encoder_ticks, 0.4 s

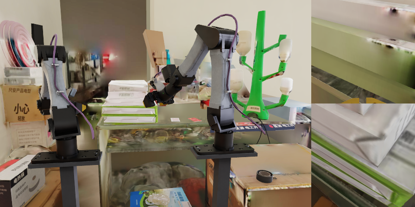R joints 24 92 44 13 -8 -5, 384 -62 109, 68 47 -57, 56 -83 -2, 89. L joints 25 124 59 35 83 29, 437 288 94, 53 -85 -7, -85 -53 3, 0. Camera -711 61 315, 98 -12 -18, -12 -99 0
2323,3099,2547,2199,1953,1991,89,2338,3464,2715,2450,2988,2377,0

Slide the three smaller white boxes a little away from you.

2344,3185,2633,2246,1980,2009,88,2338,3464,2715,2450,2988,2377,0
